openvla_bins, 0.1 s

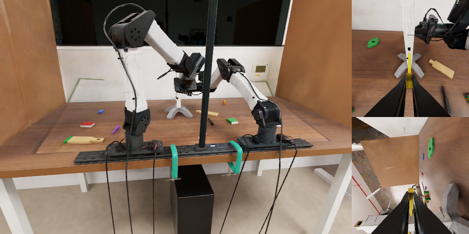R 4 -179 1149, -98 7 -16, 2 96 28, 9. L 33 -134 944, -13 23 96, 98 -8 15, 11. Camera 378, 0 -93 -36

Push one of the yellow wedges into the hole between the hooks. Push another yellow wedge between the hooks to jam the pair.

129 129 126 127 129 128 0 128 127 130 128 128 128 0
